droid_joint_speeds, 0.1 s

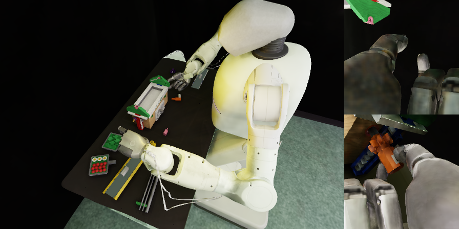R joints 84 -52 -29 97 52 -18 4, 489 -145 97, 69 72 -5, 6 1 100, 19, tips -30 -83 197, -27 -107 197, -15 -76 100, 4 -80 92, 22 -87 79. L joints -7 -42 110 108 -122 9 10, 467 349 234, 58 -50 -65, 82 33 48, 28, tips -34 86 194, -32 120 193, -12 79 98, 5 80 91, 24 86 80. Camera 148 690 863, 22 -61 -76, -94 -34 0

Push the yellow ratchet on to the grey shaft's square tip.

[0.01, 0.01, 0.01, 0.02, 0.01, -0.03, 0.01, 0.95, 0.000, 0.000, 0.000, 0.000, 0.000, 0.000, 0.000, 0.000, 0.000, 0.000, 0.000, 0.000, 0.000, 0.000, 0.000, 0.00, 0.00, 0.00, 0.00, 0.00, 0.00, 0.00, 0.69, 0.000, 0.000, 0.000, 0.000, 0.000, 0.000, 0.000, 0.000, 0.000, 0.000, 0.000, 0.000, 0.000, 0.000, 0.000]
